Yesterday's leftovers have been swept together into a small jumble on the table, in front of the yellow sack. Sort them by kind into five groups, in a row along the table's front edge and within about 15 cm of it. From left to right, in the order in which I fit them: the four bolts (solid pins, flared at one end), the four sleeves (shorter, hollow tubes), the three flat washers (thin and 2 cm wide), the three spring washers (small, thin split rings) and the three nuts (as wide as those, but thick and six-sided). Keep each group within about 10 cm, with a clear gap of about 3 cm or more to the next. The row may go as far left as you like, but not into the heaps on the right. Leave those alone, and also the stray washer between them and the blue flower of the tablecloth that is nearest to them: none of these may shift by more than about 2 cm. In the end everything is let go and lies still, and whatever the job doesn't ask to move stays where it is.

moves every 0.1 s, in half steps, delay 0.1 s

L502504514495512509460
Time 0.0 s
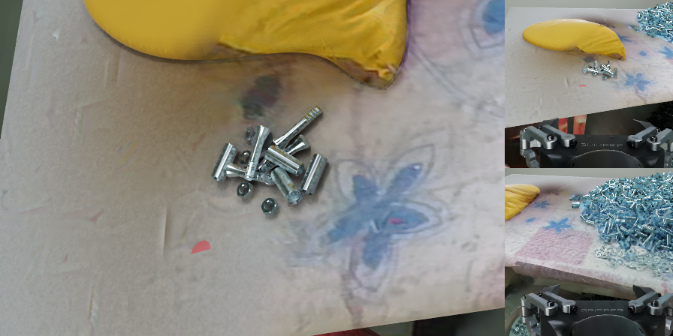C548 R526652298480560577597502523104e511612153 L365655303528557577595494470104e366614160

L503506528490524516460
L504506548489530520460e352492573
L503510558487532522460e341480593
L508512560487532522463
L508512560487532522476
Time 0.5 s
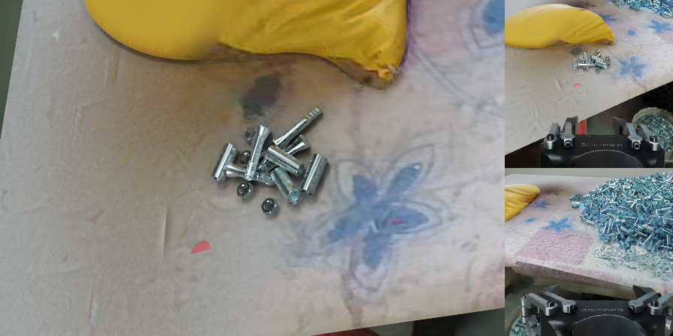C548 R526652298480560577597502523104e511612153 L366656313534569564586504450043e338610176

L504520552484532525490e341374645
L500520553483532523500e383386653
L499518555485532523500
L498514559488530524500
L499512559488530524500e472240723
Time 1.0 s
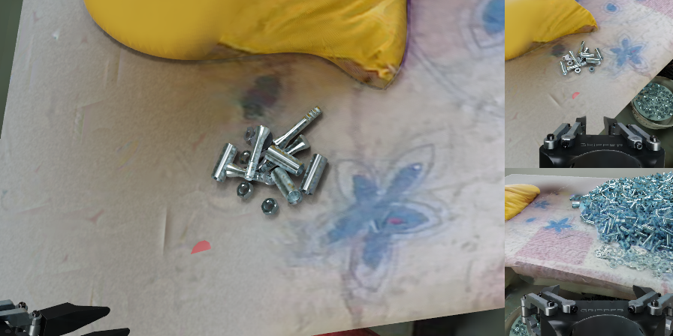C548 R526652298480560577597502523104e511612153 L368660327535583544566511426026e307581214

L494512562488532524500e523216737
L485522559485534531500e567284722
L492526560484534529500e584382681
L499522559486532525500
L498518561485530523500
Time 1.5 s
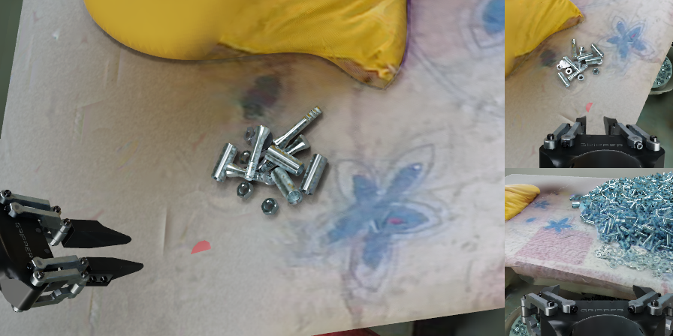C548 R526652298480560577597502523104e511612153 L369663342527593525539513409026e314536262

L500514565487530522500
L498512563489528522500
L499508541494516513500
L498506535496514511500
L497508529494516511500
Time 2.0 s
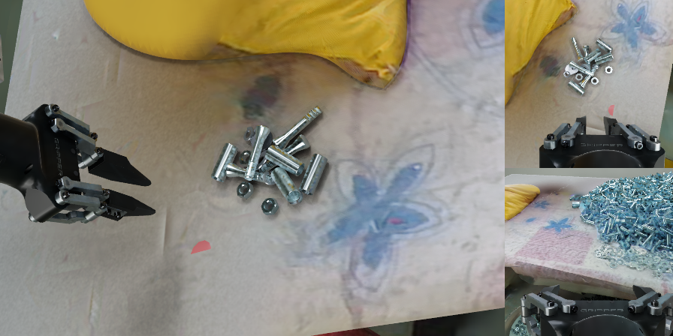C548 R526652298480560577597502523104e511612153 L369665354516598510516508402026e332530285

L502506534496516511500
L501506528495512509500
L501504518497506507500
L501502516497508507500
L500502512495510507500
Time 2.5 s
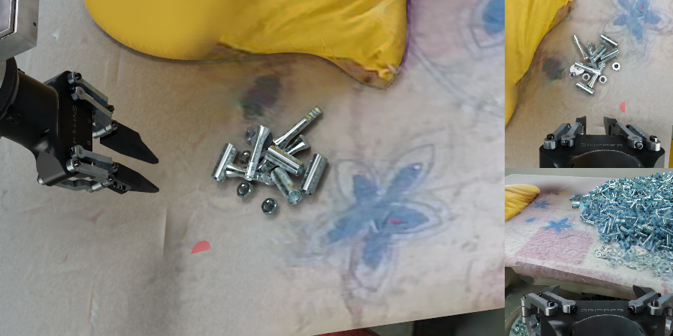C548 R526652298480560577597502523104e511612153 L370667360509600504505504400026e341531293

L501502516497510507500e519510517
L498504514497508507500e517510516
L502504514497508507500
L502502514497510507500
L501502508498506502500
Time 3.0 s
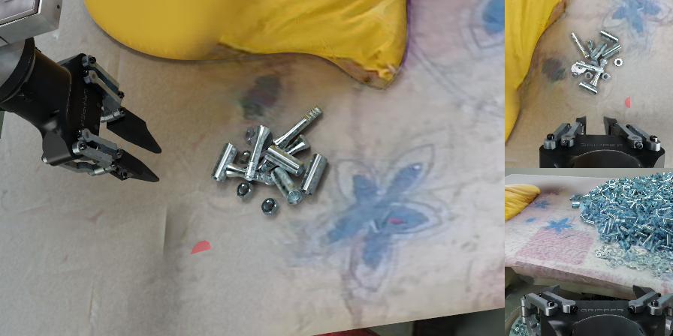C548 R526652298480560577597502523104e511612153 L370667363503600500496500400026e347533297

L501502504
hold
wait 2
L515504492500502500494
L532506483500502500494
L552508471500504500500
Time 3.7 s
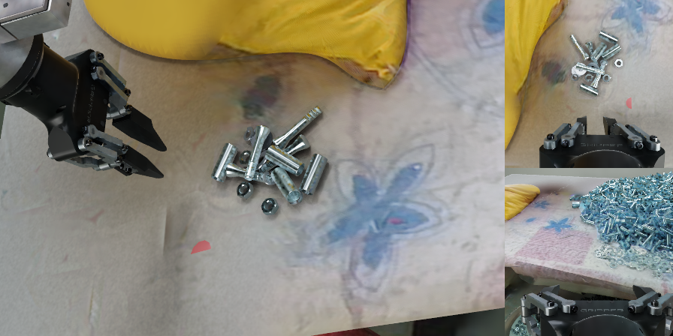C548 R526652298480560577597502523104e511612153 L371668362502600500494500400023e348533298

L562506470500506500500
L547504476
L537504480
L536504482500502500500
L538504482
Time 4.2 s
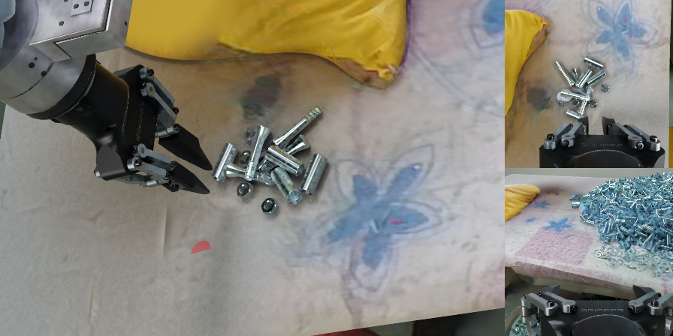C548 R526652298480560577597502523104e511612153 L382670356501600499492499400021e351532299

L530502485500504500500
L522502488
L519502491e496504501
L515500493e496504499
L513502492
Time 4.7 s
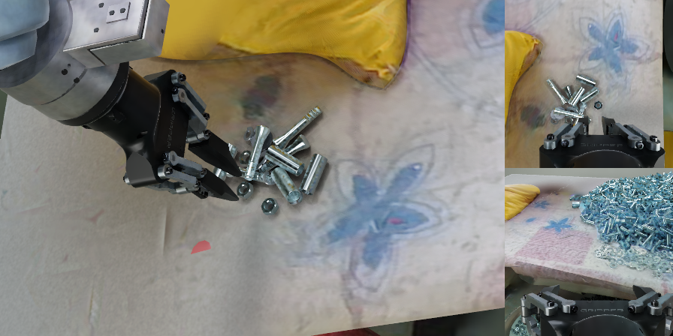C548 R526652298480560577597502523104e511612153 L388670353501600499489500401021e352532300

L511502492
L513504492500502500500
L513504492
L509502494
L506500497
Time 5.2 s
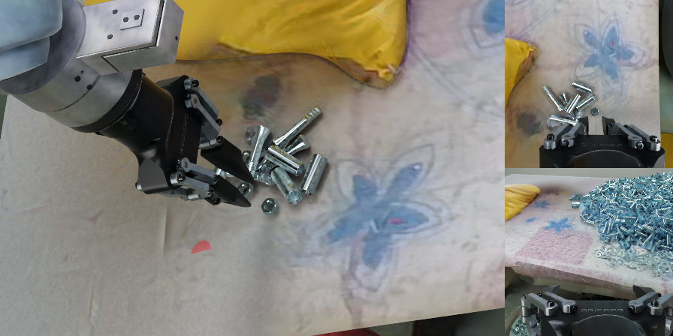C548 R526652298480560577597502523104e511612153 L390671352501600499489500401021e353532300

hold
hold
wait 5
L500520502
L500540502500504498500
L500540498
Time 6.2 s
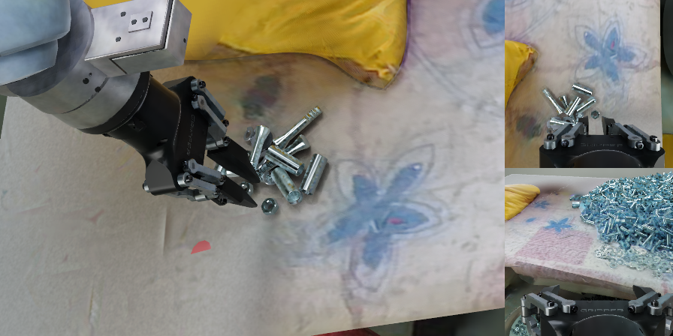C548 R526652298480560577597502523104e511612153 L391673352502600500488500401021e353533301

L498526500
L498512502
L498508500
L498504500500500502489
L498502500500500502489
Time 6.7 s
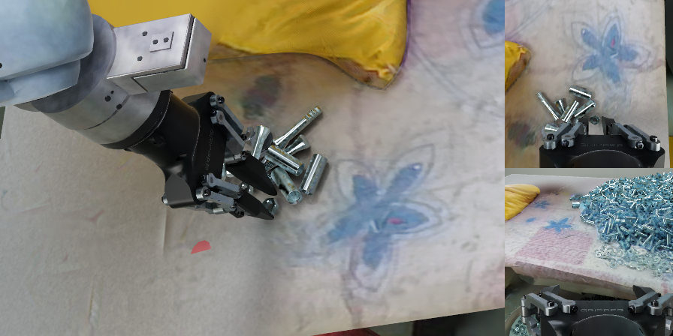C548 R526652298480560577597502523104e511612153 L391678351502600499487499401019e354537302

L498502502500500500492
hold
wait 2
L498494498500500500506
L498488498
L498464500
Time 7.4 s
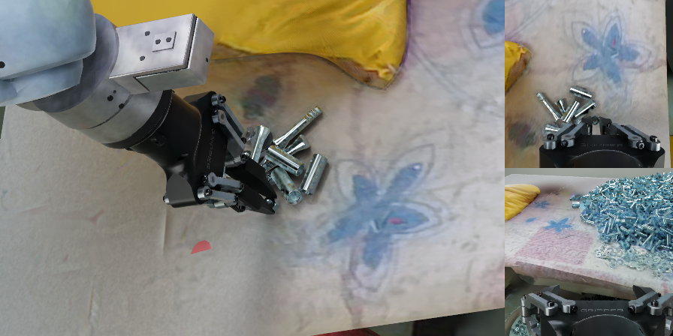C548 R526652298480560577597502523104e511612153 L392678352502600499487499401013e354536302

L498442502
L499458506
L499484504
hold
hold
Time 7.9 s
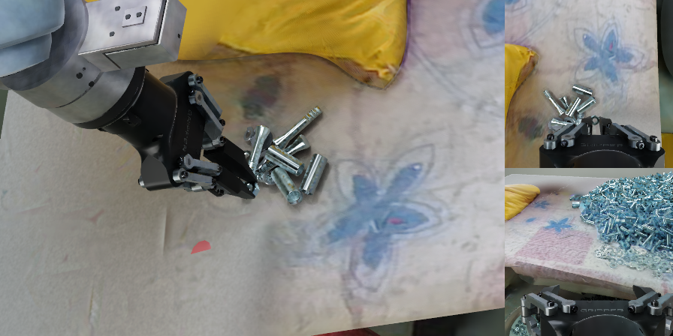C548 R526652298480560577597502523104e511612153 L392671352502600499487500401013e353532300

hold
L526500488500498500500
L555500477500496500500
L550498482
L549500480
L559500476500496500500
L578500469e547490515
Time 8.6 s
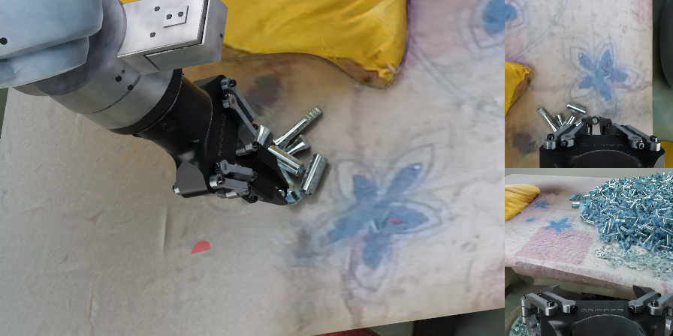C548 R526652298480560577597502523104e511612153 L401670348501600500490500400013e356531301

L548500482e542484509
L538498486500500502500
L550498482502496502500
L574498472500498498500
L547500478e542488507
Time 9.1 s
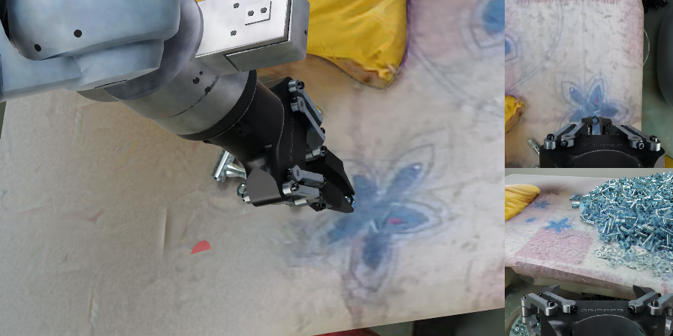C548 R526652298480560577597502523104e511612153 L416670342501600500493500400013e365530304

L546500482500500500500e548486506
L550498484503498504500
L570498472500498500500
L545500480
L536512486e539498506
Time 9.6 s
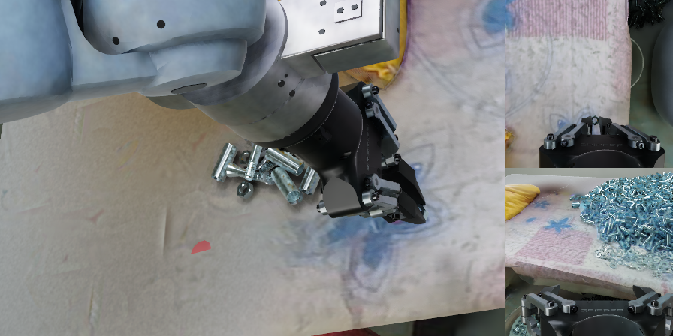C548 R526652298480560577597502523104e511612153 L429670337502600499495499400013e375529306

L540524485500498500500e550504508
L527532490
L508536499
L500526502
L500516500
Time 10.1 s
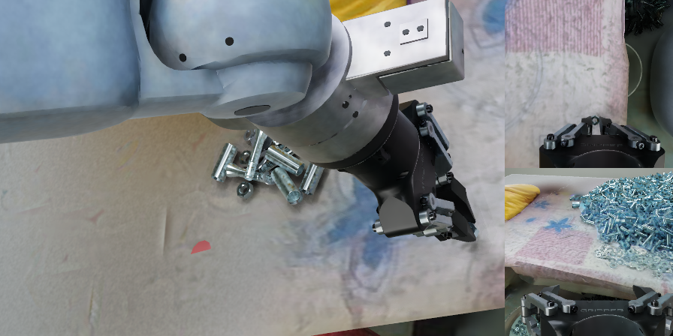C548 R526652298480560577597502523104e511612153 L435676334502600499496499400013e382532308

L500506502502500500514
L500502502502500500507e514494498
Le516490497
L500496502
L500482502
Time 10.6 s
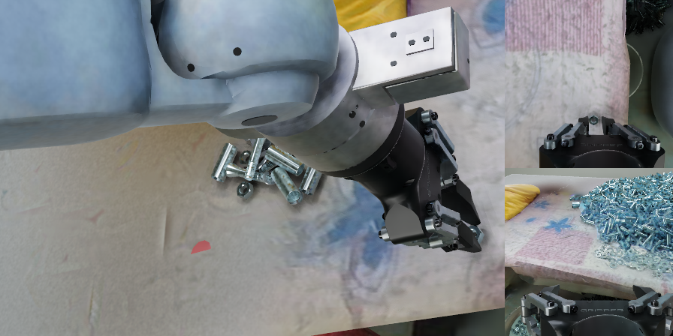C548 R526652298480560577597502523104e511612153 L435678334502600499496499400020e383532308

L500470502
L487462518500492500494
L469462535500484500494
L456478552502476500500
L449492557502474500500
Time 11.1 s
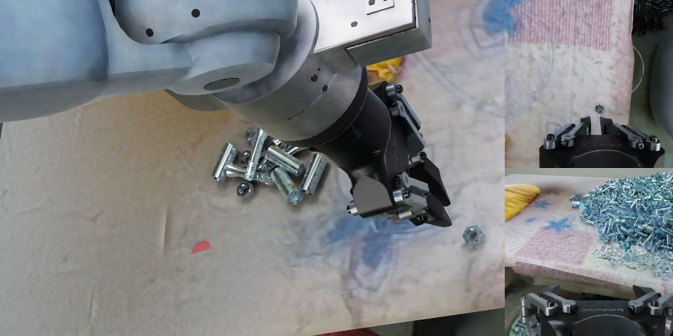C548 R526652298480560577597502523104e511612153 L431671338502600499503499400015e380528306

L455500546500478500500
L454500544500478500500e500498498
L453500548500476500500e502498500
L453498550502480502500
L456498552502478500500
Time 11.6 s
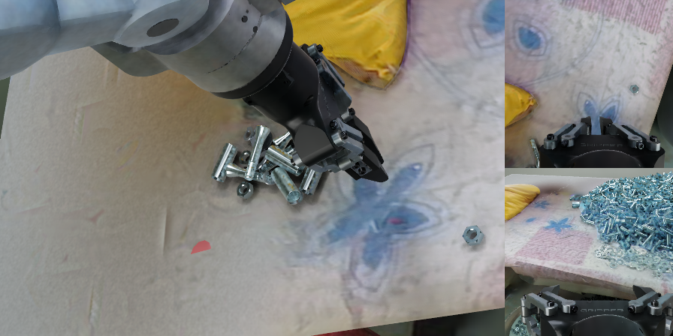C548 R526652298480560577597502523104e511612153 L419671350502600500524499403014e377529306

L449502549500476500500
L455502546500478502500e505506503
L462500543500480500500e513502504
L464498540502484500500
L465500536502486502500
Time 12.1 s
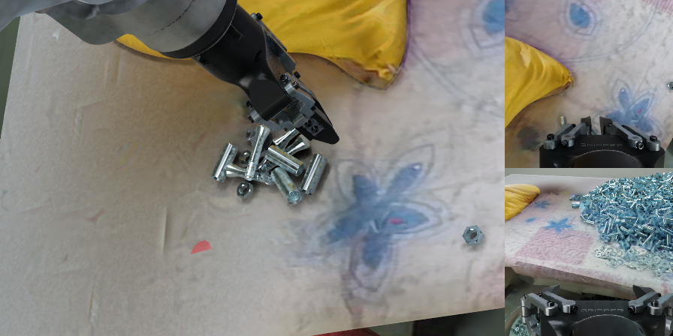C548 R526652298480560577597502523104e511612153 L409671361502600500541499409014e375531307

L474500527500486500500
L481500521500490500500
L481500519500492500500e519498503
L486502514500494500500e523496502
L486500514500496502500
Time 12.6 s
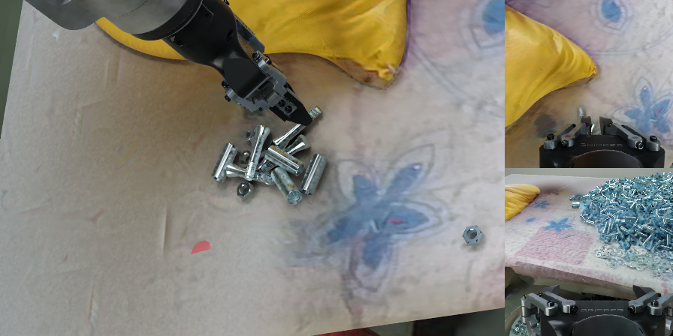C548 R526652298480560577597502523104e511612153 L403671366502600500550499413014e375532307

L492498513502494500500
L492500511
L491502508500496500500
L491500510e516500501
L495500507e516498501
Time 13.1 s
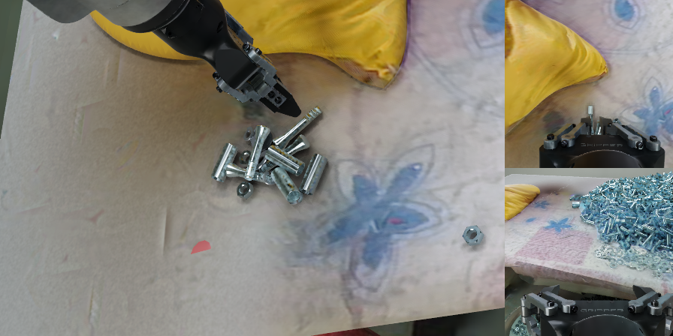C548 R526652298480560577597502523104e511612153 L401671369502600500553499415014e377533308

L497498507
L501496504
L501498504
L501498504
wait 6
L500522502
L500542502
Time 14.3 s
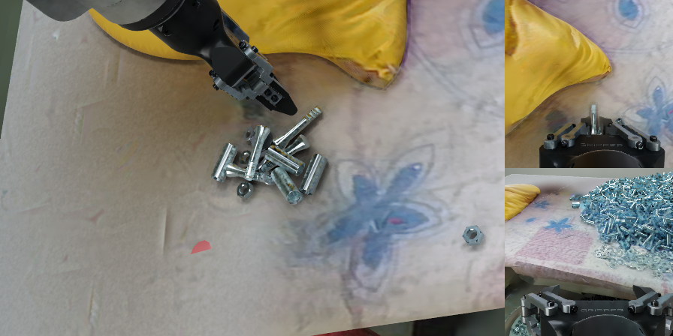C548 R526652298480560577597502523104e511612153 L400671370502600501553500416014e378533308

L499536496
L499522496
L500516502
L500516500
L501512496
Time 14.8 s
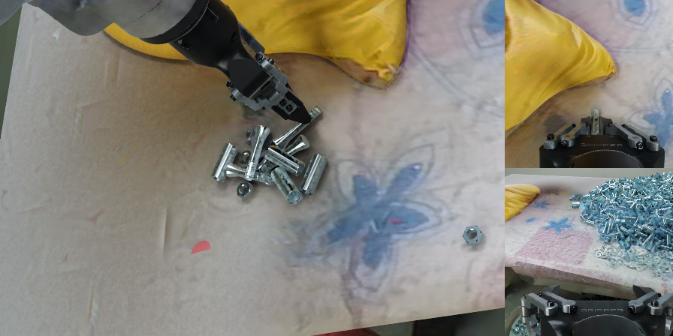C548 R526652298480560577597502523104e511612153 L400677370502600501554500416014e379537310

L502506498500500500492
L502504498500500500492
L502504498
L502504498
L501504496
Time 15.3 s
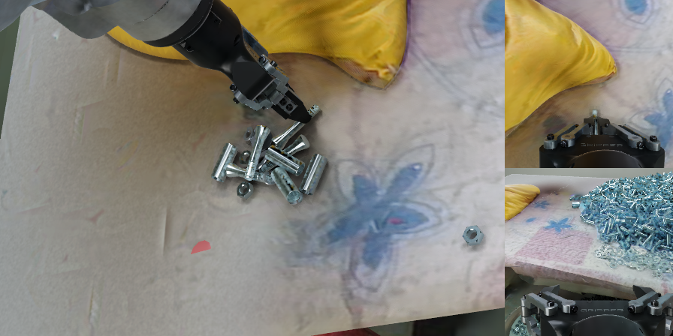C548 R526652298480560577597502523104e511612153 L400678370502600501554500416007e379538310

L501504496
L500498498
L500490498
L500466498
L498444500
L497458507
L497484505
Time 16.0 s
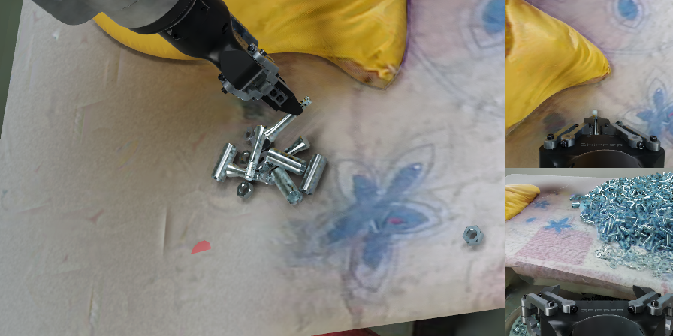C548 R526652298480560577597502523104e511612153 L401672370502600501553500415007e379534308

L496498499
L496498499
L496498501
L496498501
hold
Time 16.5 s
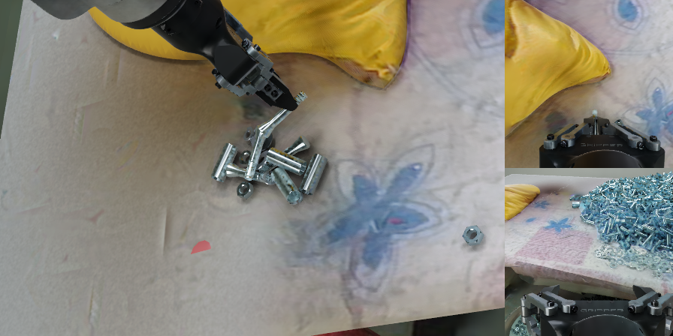C548 R526652298480560577597502523104e511612153 L401671370502600501553500415007e378532308

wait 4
L473500486500508500500
L448500470500516500500
L459500474498510500500
L463500472498510500500
L454500469500516500500
L439500461500516500500
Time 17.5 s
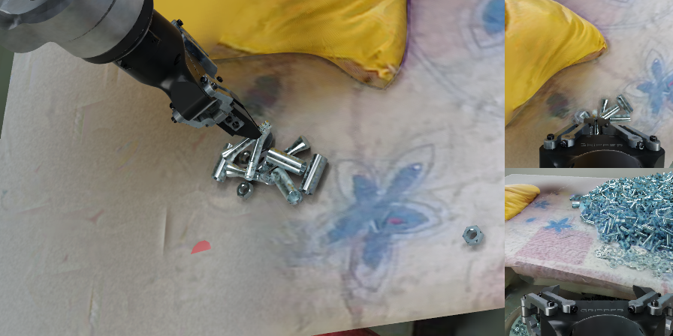C548 R526652298480560577597502523104e511612153 L391671364501600501543500410007e373529305

L441500459498516498500
L441500459498518500500
L441500461500516500500
L443500461500516500500e447488476
L439500459500518500500e445490474
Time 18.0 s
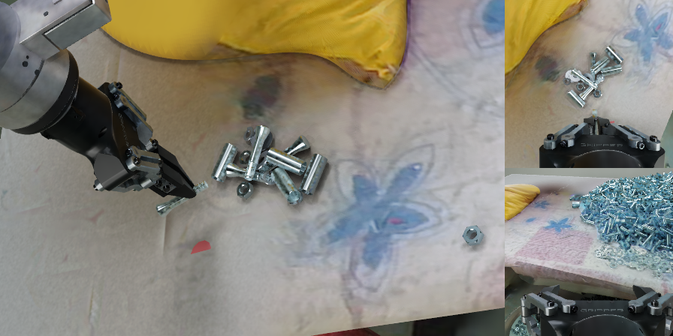C548 R526652298480560577597502523104e511612153 L374671355501600500528500404007e364524301

L447500462500516498500
L445500462500516498500
L441500463500516500500
L441500461498516500500
L443500463498518500500
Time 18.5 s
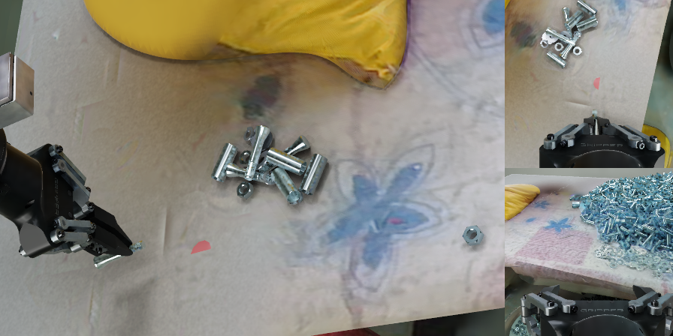C548 R526652298480560577597502523104e511612153 L359671345501600500512500401007e353521294

L439500461500516500500e457494471
L441500463500516500500e454494469
L452508467500512498500
L459516474500512498500
L477528483500506500500
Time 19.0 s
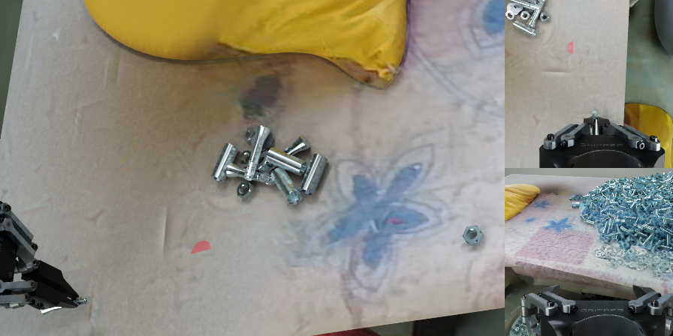C548 R526652298480560577597502523104e511612153 L345672337502600500497500400007e345520289

L493536495
L502528498
L504516501
L505506503500500498505
L502504502500500498505
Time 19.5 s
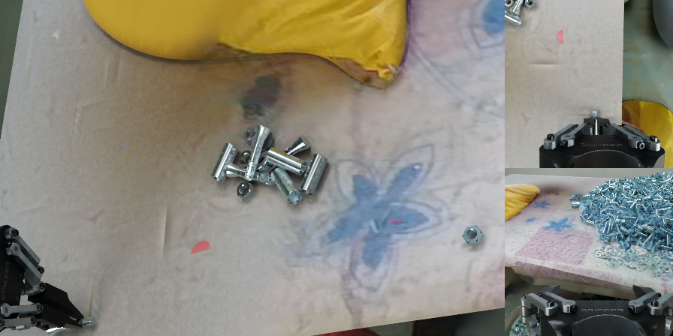C548 R526652298480560577597502523104e511612153 L343677335501600500496500400008e343523290

L502500502
hold
L504486499
L504472499
L524466520500508500527
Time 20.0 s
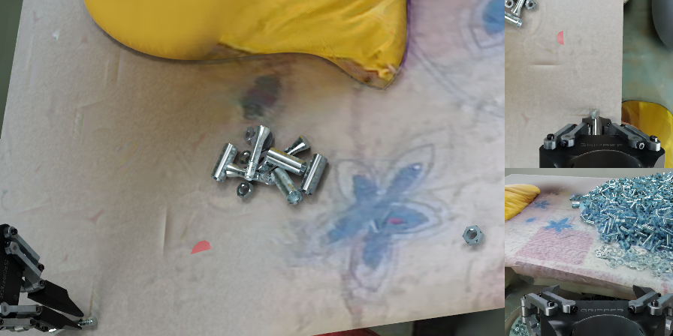C548 R526652298480560577597502523104e511612153 L343676335502600499496499400011e344523290

L544468535500514500527
L559480549502518500518e523500515
L559492551502520500505e522510521
L561502549500520500500
L539502530500512500500
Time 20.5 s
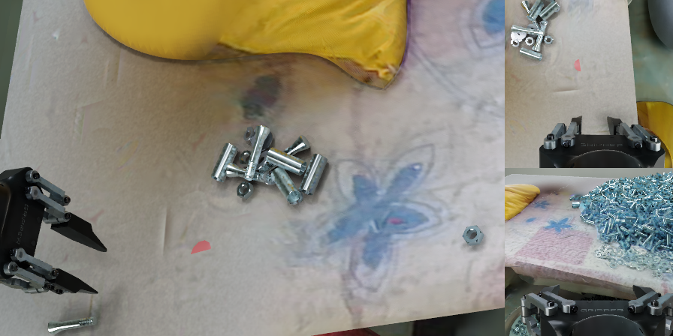C548 R526652298480560577597502523104e511612153 L354671344502600499483499402038e349521292

L539500530502512500500
L549502537500516500500
L563500549500520500500
L538502534500514500500
L535502531500512500500e514516514
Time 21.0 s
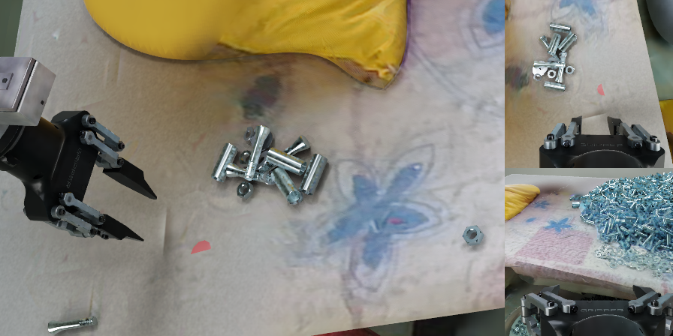C548 R526652298480560577597502523104e511612153 L365671353502600499470500405038e356524298

L540502532500514500500e517518516
L548500535502514500500
L539500528500512500500
L530502519500508500500
L521504519500506500500
